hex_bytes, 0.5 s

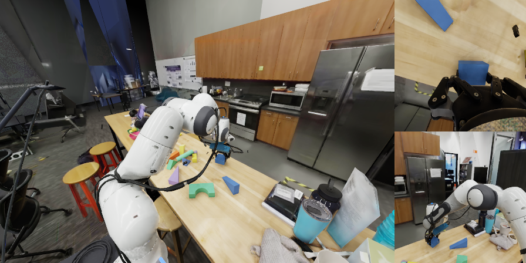R 150 646 815, -1 100 1, -89 -2 45, 72. Camera 688, -2 44 90, 100 5 0

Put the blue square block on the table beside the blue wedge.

8087FF7C7807805800A4D
